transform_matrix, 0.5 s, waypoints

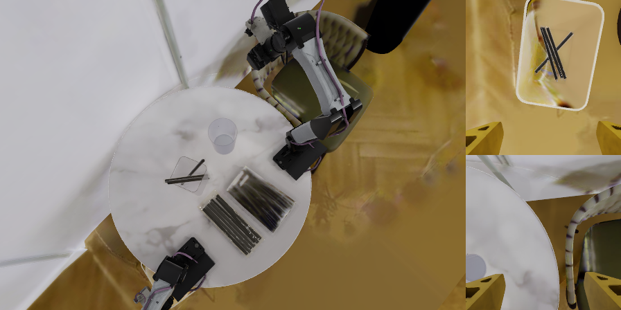R 276 -357 309, 44 1 -90, -1 -100 -2, 60. L -40 526 -225, 28 -1 -96, 1 -100 2, 70. Camera -45 82 1112, 18 -17 -97, -70 -71 0
right matrix: 0.899 -0.011 0.439 0.276 -0.019 -1.000 0.014 -0.357 0.438 -0.021 -0.899 0.309; gripper: 0.060
left matrix: 0.960 0.009 0.281 -0.040 0.014 -1.000 -0.014 0.526 0.280 0.017 -0.960 -0.225; gripper: 0.070

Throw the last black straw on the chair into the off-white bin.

done
